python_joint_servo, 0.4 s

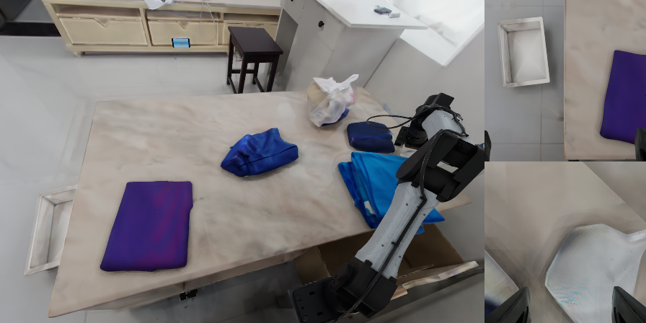R joints -51 152 140 -44 21 -8, 353 -819 504, 5 -63 -78, -76 -53 37, 55. L joints 14 77 98 -84 7 11, 275 336 756, 47 0 -88, 2 -100 1, 98. Camera 55 -1 1011, 54 -24 -80, -25 -96 12
right.servo_j([-0.886, 2.656, 2.443, -0.771, 0.362, -0.147])
right.gripper.move(0.055)
left.servo_j([0.237, 1.343, 1.714, -1.461, 0.116, 0.185])
left.gripper.move(0.098)

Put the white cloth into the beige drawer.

right.servo_j([-0.924, 2.636, 2.371, -0.659, 0.238, -0.353])
right.gripper.move(0.056)
